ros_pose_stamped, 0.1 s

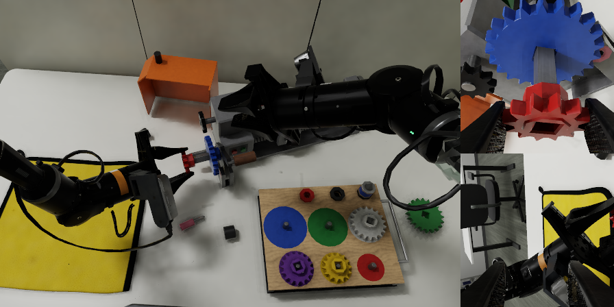R 331 -38 279, 21 87 -45, -4 -45 -89, 37. L 340 59 96, 59 -72 -37, -72 -26 -65, 45. Camera 6 -54 708, 51 3 -86, 6 -100 0
right_pose: {position: {x: 0.3310, y: -0.0385, z: 0.2795}, orientation: {x: -0.848, y: 0.072, z: -0.079, w: 0.519}}
right_gripper: {position: 0.0375}
left_pose: {position: {x: 0.3396, y: 0.0589, z: 0.0958}, orientation: {x: 0.562, y: -0.607, z: 0.561, w: 0.030}}
left_gripper: {position: 0.0449}

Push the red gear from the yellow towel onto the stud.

right_gripper: {position: 0.0385}
left_pose: {position: {x: 0.3428, y: 0.0511, z: 0.0965}, orientation: {x: 0.563, y: -0.605, z: 0.562, w: 0.034}}
left_gripper: {position: 0.0000}
